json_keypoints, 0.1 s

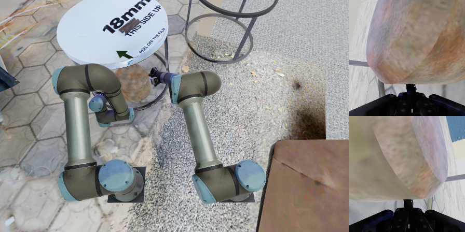R 776 200 120, 58 62 -52, 53 20 82, 0. L 680 447 117, 84 -8 -53, -54 -21 -82, 0. Camera -151 47 1236, 47 -1 -88, 0 -100 2
{"right": {"points": [706.3, 125.7, 182.5, 770.7, 198.5, 111.4, 781.3, 202.4, 127.9]}, "left": {"points": [578.9, 457.0, 181.3, 674.5, 445.1, 109.1, 685.4, 449.4, 125.7]}}

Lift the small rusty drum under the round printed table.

{"right": {"points": [705.6, 122.8, 182.4, 768.6, 196.9, 111.3, 779.4, 200.9, 128.0]}, "left": {"points": [577.0, 461.2, 181.4, 672.4, 448.1, 109.1, 683.4, 452.3, 125.7]}}
